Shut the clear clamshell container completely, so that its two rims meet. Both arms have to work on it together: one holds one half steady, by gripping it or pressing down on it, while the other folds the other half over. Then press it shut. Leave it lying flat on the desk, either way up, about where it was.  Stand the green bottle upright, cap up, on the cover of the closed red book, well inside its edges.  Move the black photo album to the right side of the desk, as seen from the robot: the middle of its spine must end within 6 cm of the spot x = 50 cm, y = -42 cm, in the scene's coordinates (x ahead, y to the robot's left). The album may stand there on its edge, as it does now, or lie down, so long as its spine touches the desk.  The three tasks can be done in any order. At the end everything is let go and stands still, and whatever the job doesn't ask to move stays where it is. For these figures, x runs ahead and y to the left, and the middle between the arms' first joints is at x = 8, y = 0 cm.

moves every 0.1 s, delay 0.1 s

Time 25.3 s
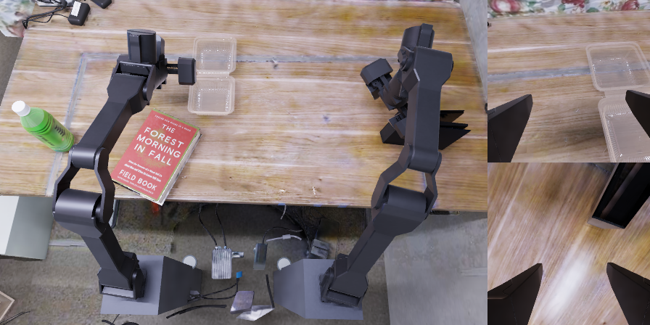C569 R584683359513597522553512416061 L448684392505565576600499494086

R449504513507469494506 L515532556
R449505514508469494500 L514533555
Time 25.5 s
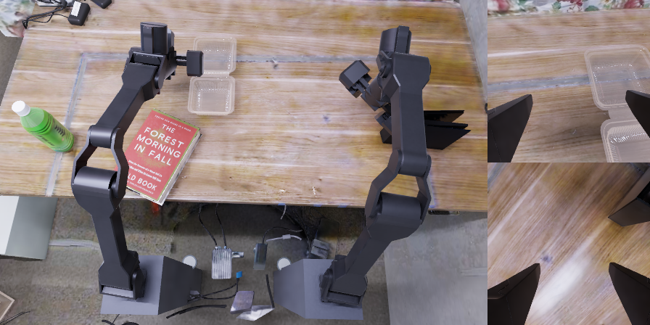C569 R574684361512595529570513429065 L452692403506565575600499493086

R450505513507469494506 L509529542
R451504513507469493500 L506523531
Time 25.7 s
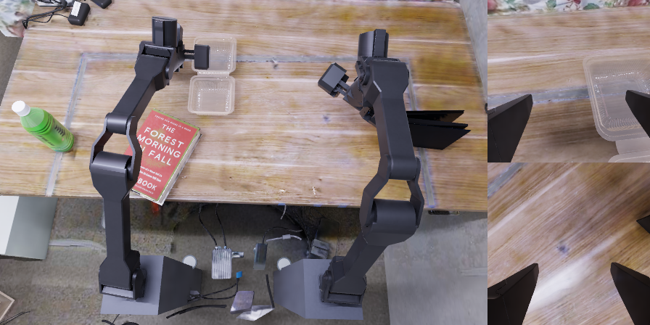C569 R564686364508593536584513447068 L454699413506566575600500493086

R449505513507469493506 L503512515
R448505513507470494500 L502503505
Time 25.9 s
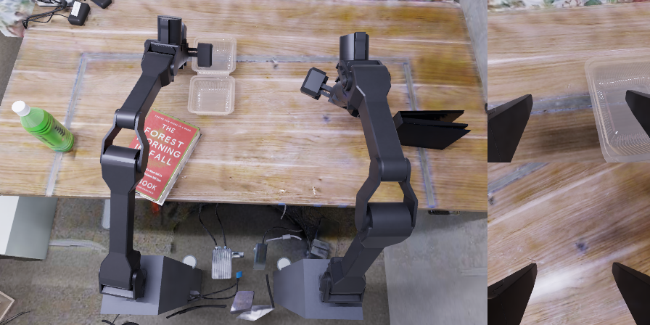C569 R554687366504591541594511467071 L455703418506566575600500493086

R447505513507469494507
R446505513507469494500
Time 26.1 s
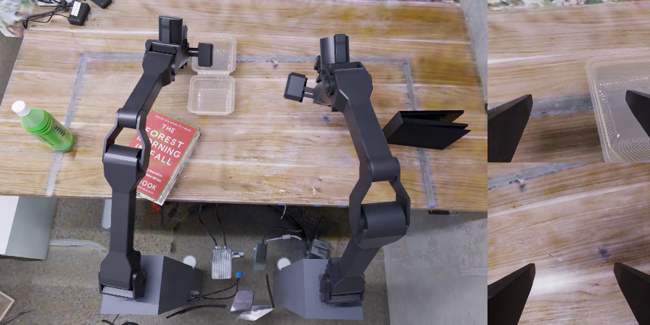C569 R544688369498589546599508488075 L455704419506566575600500493086

R443506514507469494507
R442506515507469493500
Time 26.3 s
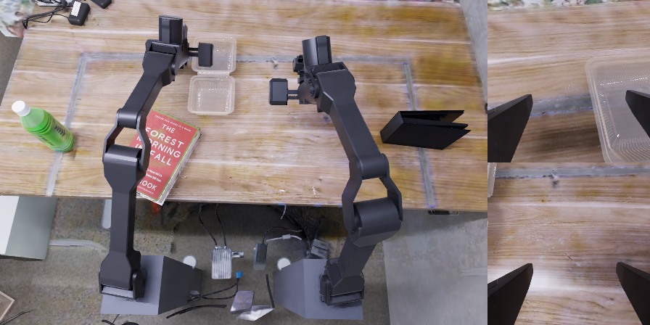C569 R533689371491587549599504510079 L455704419506566575600500493086

R439509516506472494506
R438512517506475495500
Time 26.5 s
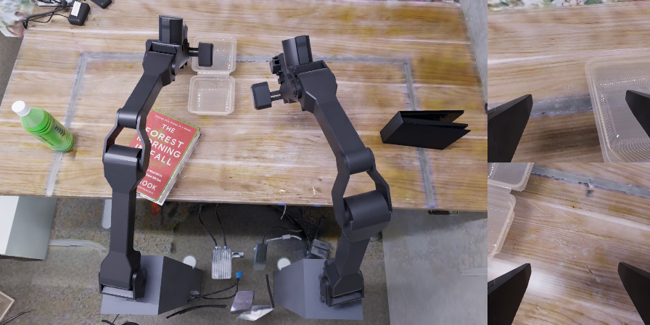C569 R521691374484585550595499531082 L455704419506566575600500493086

R451514515504484497500
R465515514502492498500
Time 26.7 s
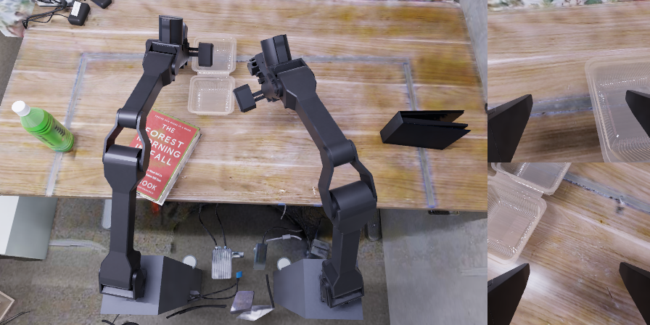C569 R509694378479584550589495546085 L455704419506566575600500493086

R484509508
R494503502
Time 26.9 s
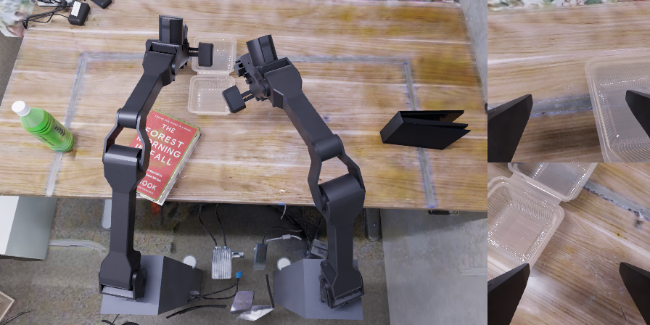C569 R503697380477584549586494550085 L455704419506566575600500493086

hold
hold
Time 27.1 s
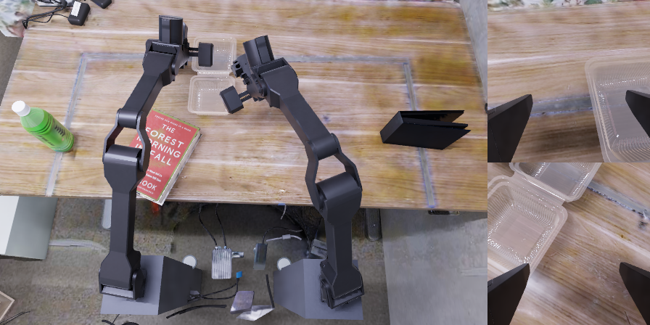C569 R503697380477584549586494550085 L455704419506566575600500493086

hold
hold
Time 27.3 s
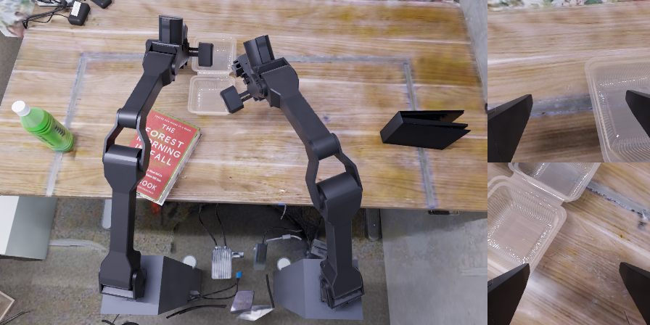C569 R503697380477584549586494550085 L455704419506566575600500493086

L500508504
L499516507
L498521508
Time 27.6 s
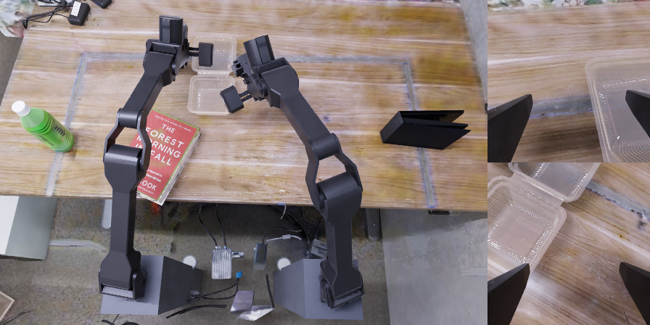C569 R503697380477584549586494550085 L455705420506566575600500493086

L498522508
L493514504499499500500
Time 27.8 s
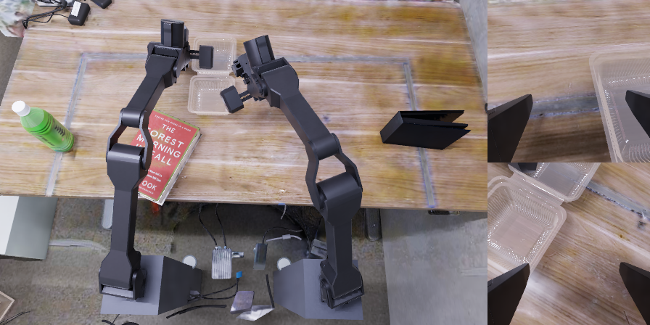C569 R503697380477584549586494550085 L454710421505566575600500493086

L488506499498498500500
L482503493495494500500
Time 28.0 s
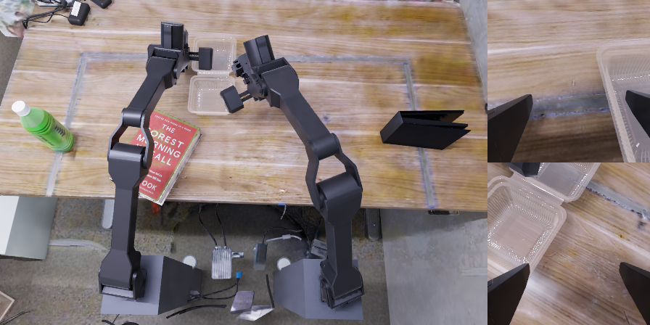C569 R503697380477584549586494550085 L453713422504566575600500494086

L479504489493491499500
L479504485492489499500
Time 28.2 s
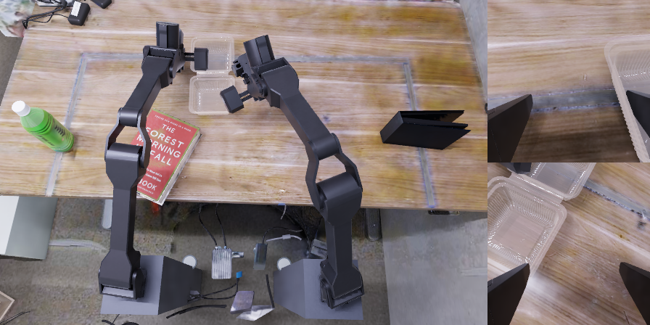C569 R503697380477584549586494550085 L449713420501569572600500498086

L478505483491488499500
L477504480490487499500
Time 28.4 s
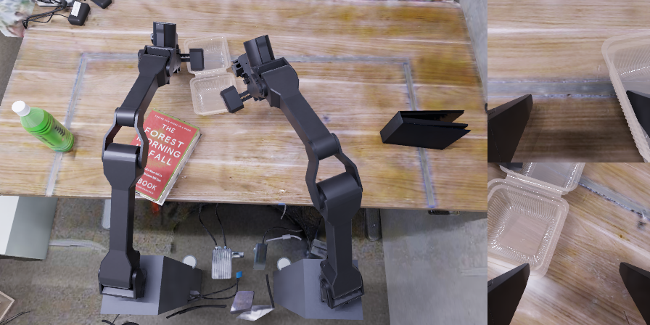C569 R503697380477584549586494550085 L445714417496573568600499506086

L477502479491487498500
L480502477493487498500
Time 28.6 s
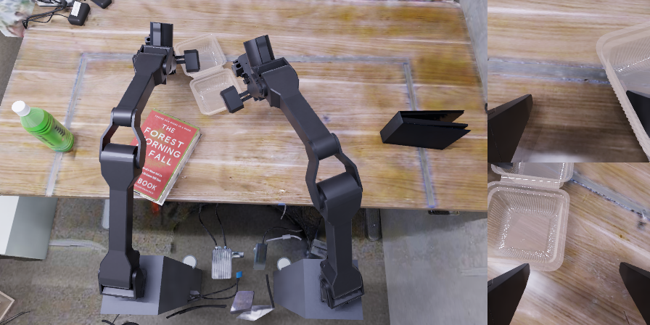C569 R503697380477584549586494550085 L440714413491578562599500515086

L481502476494487498500
L483503475496487498500
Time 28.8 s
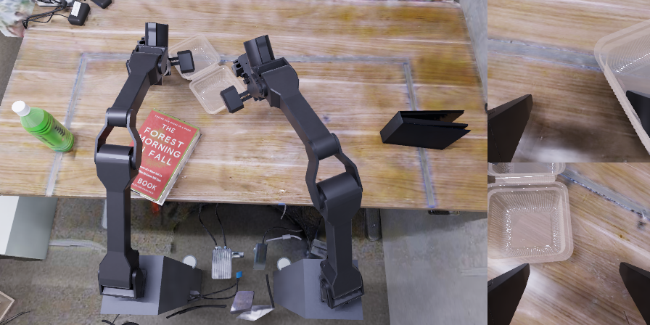C569 R503697380477584549586494550085 L436714408486580558597500524086

L486501475498488499500
L488502476499489499500
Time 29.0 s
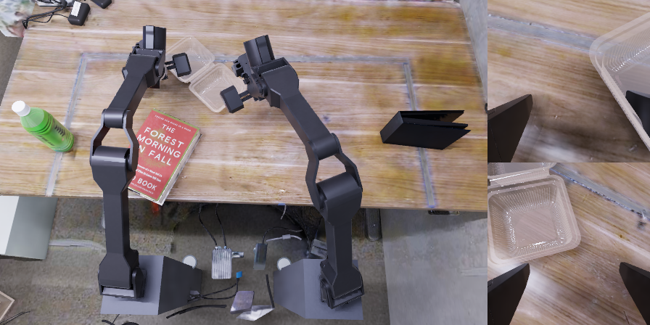C569 R503697380477584549586494550085 L433715403482582554595499533086

L490501477499489499500
L494501487500494500500
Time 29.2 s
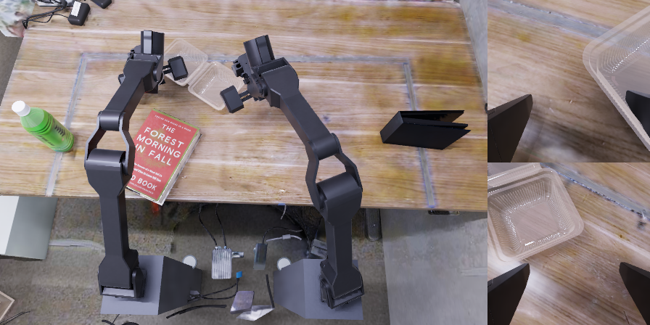C569 R503697380477584549586494550085 L431715399478582552592500540086

L498500496
hold
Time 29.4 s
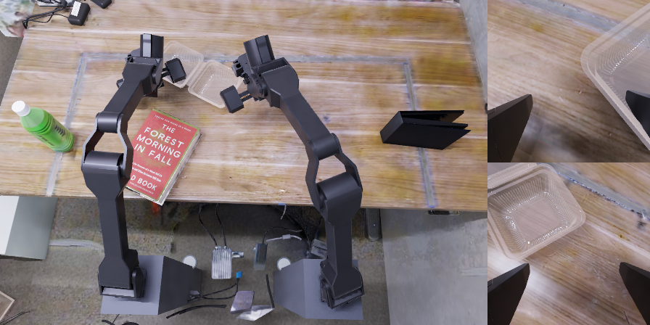C569 R503697380477584549586494550085 L429715396476582551590499544086

hold
hold
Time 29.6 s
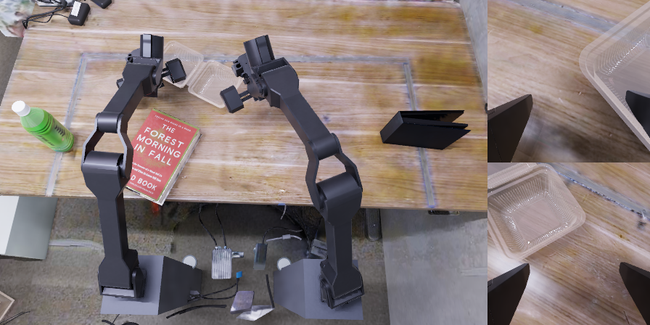C569 R503697380477584549586494550085 L429715397476582552590500543086

R496501511501503501500 L502490501
R492503520502506502500 L501480503501502500500
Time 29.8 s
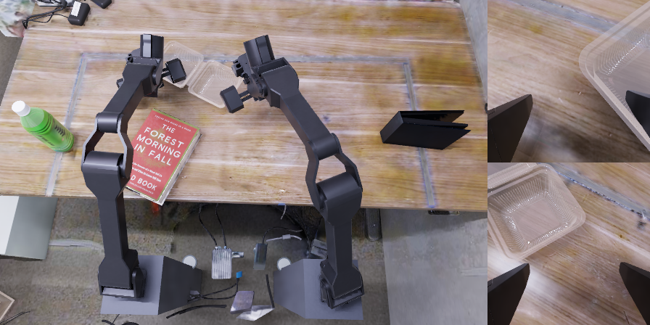C569 R503697381477584550587494550085 L430714397476582552590500543086

R489503526504507502500 L499471503504508500500
R488504526504507502500 L496469501506513501500
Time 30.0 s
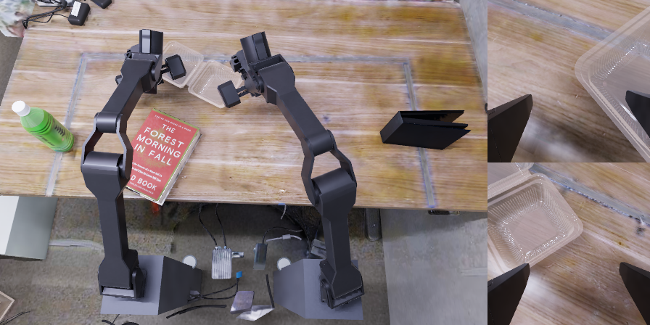C569 R501698385479583552589494545085 L430710397477581553591499541086

R488504525503506502500 L490480498509519502500
R488506524502505502500 L487492497511523503500
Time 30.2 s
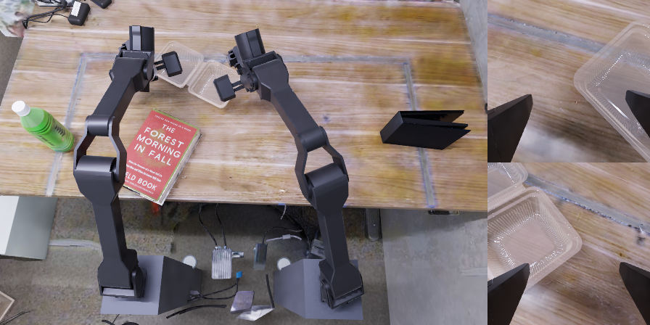C569 R498699390480581555591494541085 L429704397482579559595498531086

R489507519503503501500 L485502495511525503500
R488509516503502501500 L485501495511526503500
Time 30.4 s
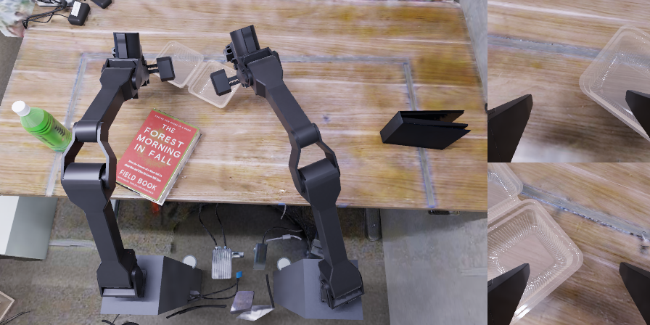C569 R496700395481580557592495538085 L426703397492574567599497515086

R493505509 L486505495511525502500
R498501503 L487510495511524502500
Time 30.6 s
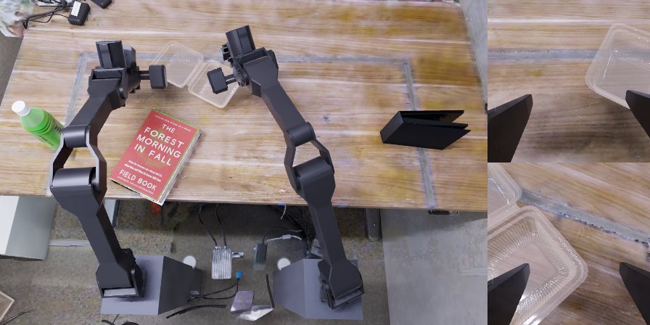C569 R494702398481579559593494537085 L423703396504568573600497497086

L489514496509519502500
L493515497507514502500
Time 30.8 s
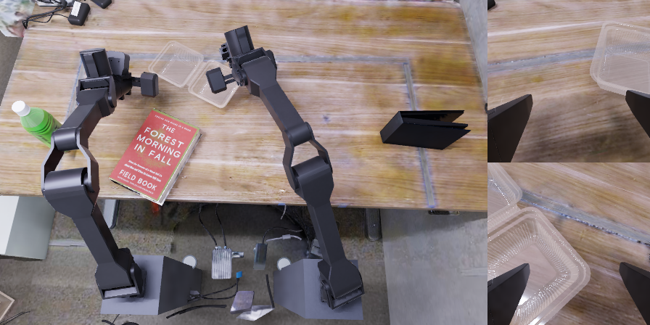C569 R494703398481579559593494537085 L420705395515562577598499481086

L498510499503507501500
L499504499
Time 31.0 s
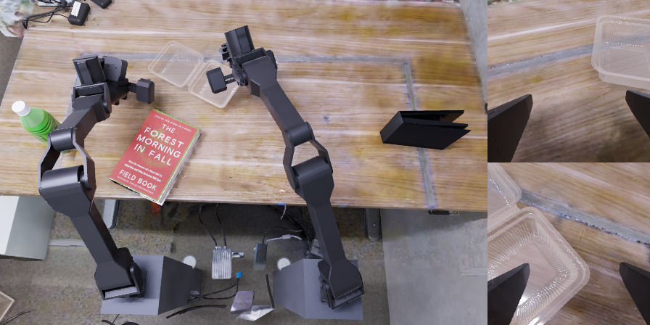C569 R494703398481579559593494537085 L419708395521559578596500474086

hold
hold
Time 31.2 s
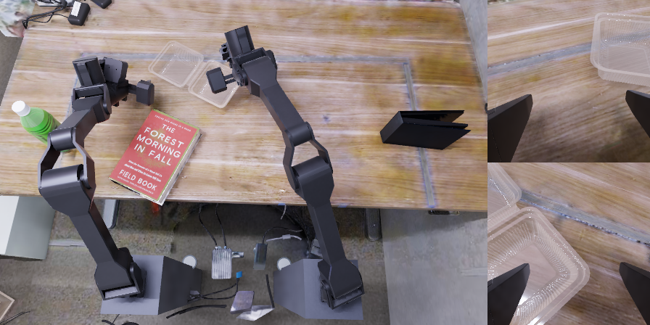C569 R494703398481579559593494537085 L419708395522559577596500472086

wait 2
R499511504 L501502504
R497521508 L502504507
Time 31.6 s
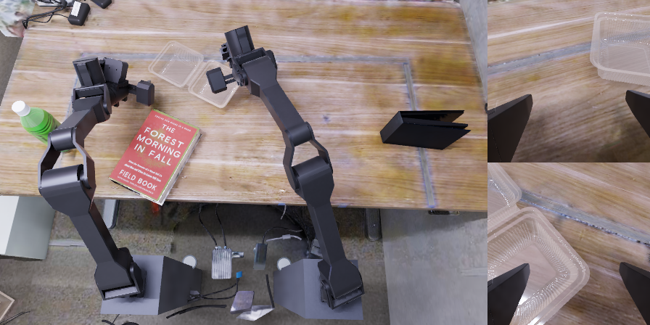C569 R494703398481579559593494537085 L419709395522559577596500473086

R498532509 L503505508
R497536508 L503507508
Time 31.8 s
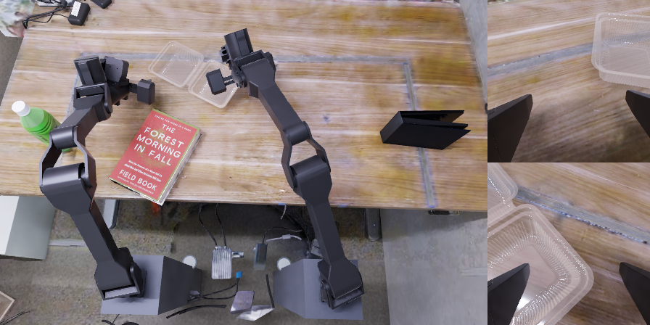C569 R493708400481579559593494537085 L419709396522559577596500473086

R499529505499500500500 L503507509
R499522501498499499500 L502506509
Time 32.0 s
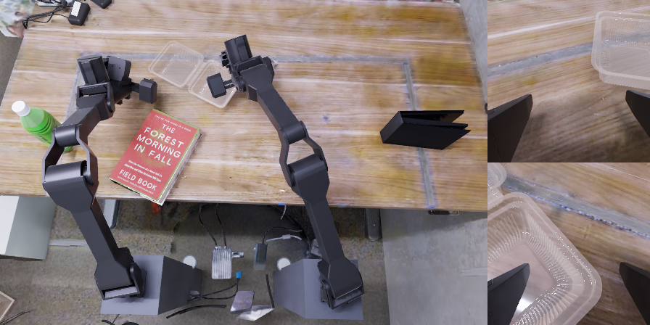C569 R493715401482579559593494537085 L420711398522559577596500472086

R500516499 L501504505
R500514499 L500501502
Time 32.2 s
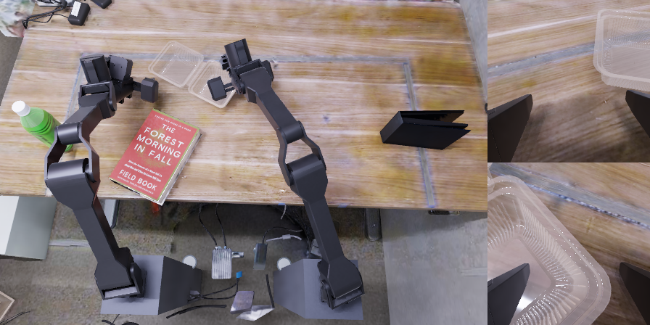C569 R493718401482579558593494537085 L420712399522559577596500473086

R501511499
R501508499
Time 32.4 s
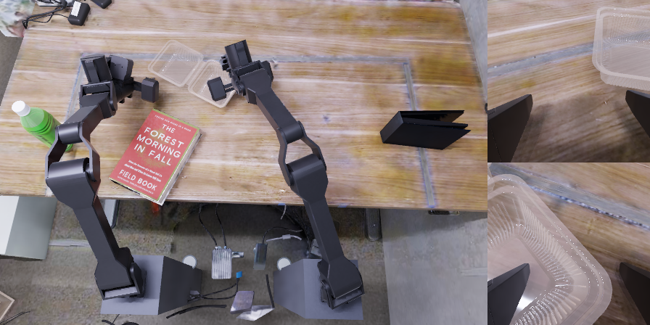C569 R493718402481578559593495537085 L421712399522559577596500472086

R501507498
R501507498
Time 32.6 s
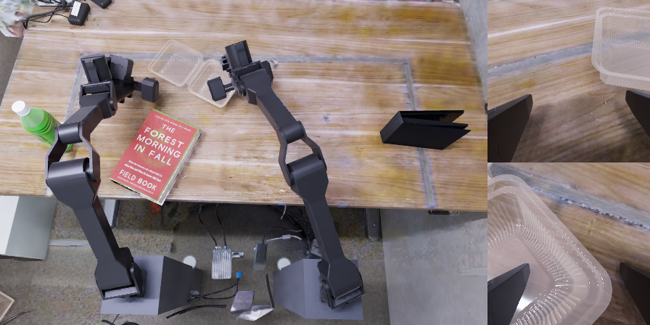C569 R492718402481578560593495537085 L421712399522559577596500472086

R501507498
R501508497
R501508498
R501507498
R501509497 L501503506
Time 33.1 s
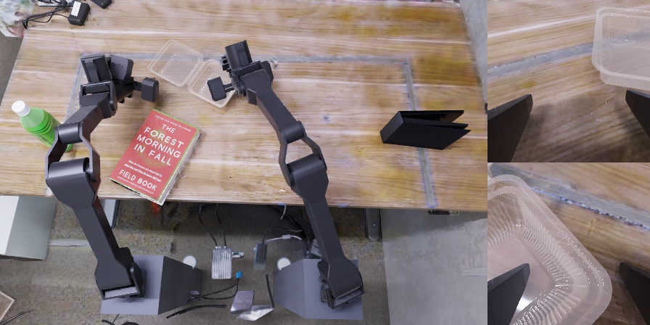C569 R492718402480578560593495537085 L421712399522559577596500473086

R501511497 L502506512
R501511497 L503508514
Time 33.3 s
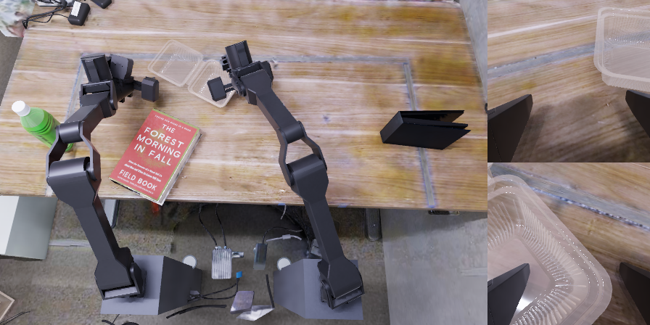C569 R492718402480578560593495537085 L421713401522559578596500473086

R501509497 L504509512
R501509497 L501495508505501498500
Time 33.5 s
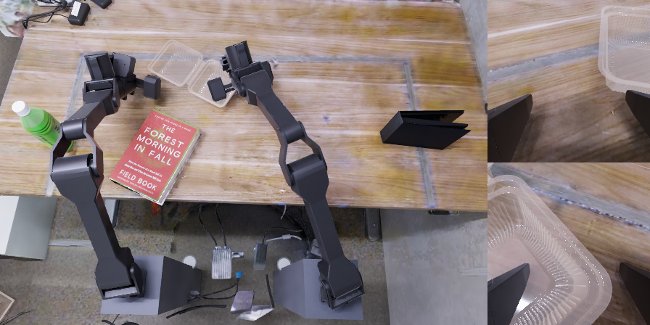C569 R492718402480577560593495537085 L421715404522559578596500473086

R501510497 L499481504510501497500
R501510497 L500469499514499496500
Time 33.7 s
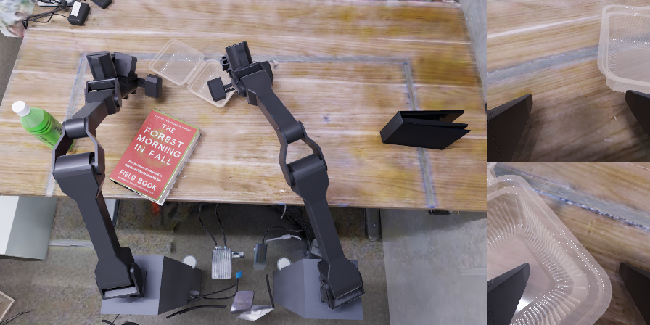C569 R492718402480577560593495537085 L421714405523556579596500472086

R501509497 L502462497516498495500
R501510497 L509461495510500497500
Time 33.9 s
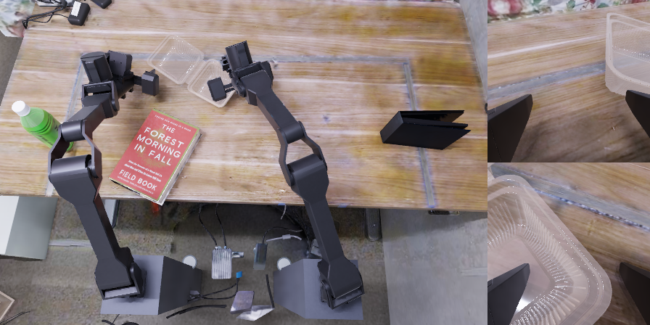C569 R492718402480577560593495537085 L421707405523547585596500474086

R501510497 L512462493503502499500
R501509497 L518464491496504502500
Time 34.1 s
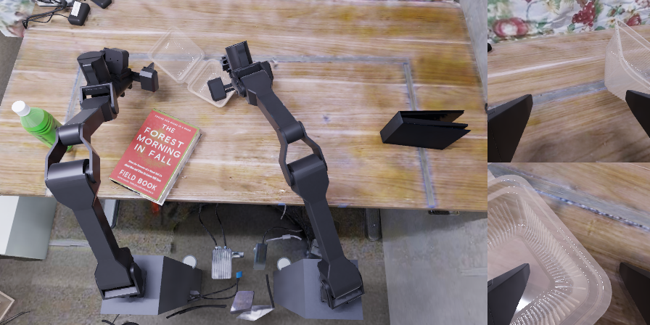C569 R492718402480577560593495537085 L423699404524541588597499474086

R501509497 L522468489493506503500
R501510497 L523470489491507503495
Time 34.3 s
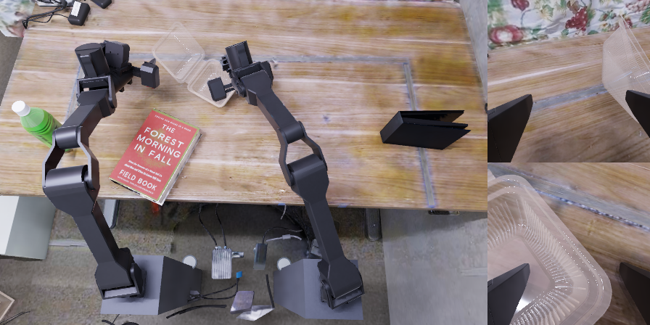C569 R492718402480577560593495537085 L426693403526545585596499471086

R501509497 L523472490490507503495
R501509497 L515473507492505503500
